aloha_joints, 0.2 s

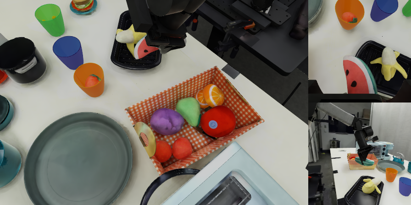R joints 1 114 93 -49 23 19, 419 -43 128, 32 -38 -87, -42 -88 23, 47. Camera 698 233 556, -31 -34 -89, -75 66 1
[0.022, 1.989, 1.616, -0.857, 0.400, 0.340, 0.63]

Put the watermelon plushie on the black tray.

[-0.046, 1.883, 1.513, -0.768, 0.348, 0.188, 0.45]
